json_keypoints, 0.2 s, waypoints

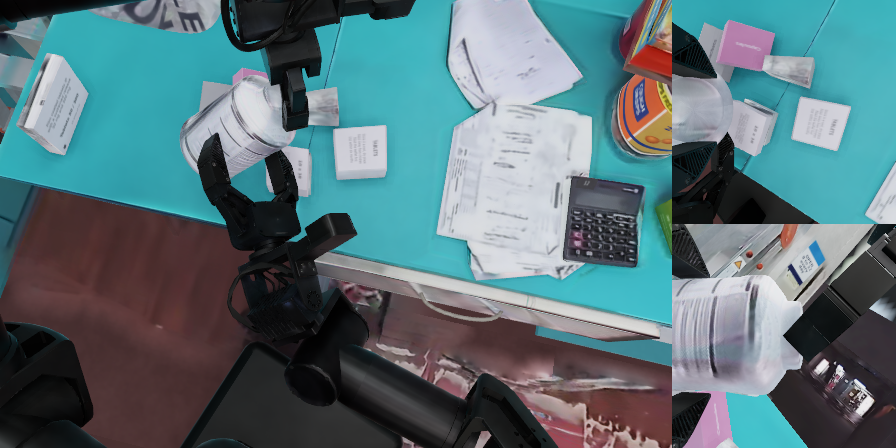R 389 299 170, 65 76 1, 50 -42 -75, 97. L 445 252 226, -5 7 -100, -66 -75 -2, 58. Camera 210 24 845, 21 13 -97, 54 -84 0
{"right": {"points": [311.4, 207.2, 169.3, 359.6, 323.3, 214.0, 418.4, 274.1, 125.9]}, "left": {"points": [451.0, 243.5, 346.0, 419.0, 222.9, 225.7, 470.2, 281.7, 227.3]}}

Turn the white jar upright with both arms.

{"right": {"points": [316.7, 203.9, 176.5, 357.9, 323.6, 210.8, 426.4, 270.7, 150.1]}, "left": {"points": [407.7, 282.7, 370.8, 414.9, 239.7, 254.8, 453.2, 288.7, 255.7]}}
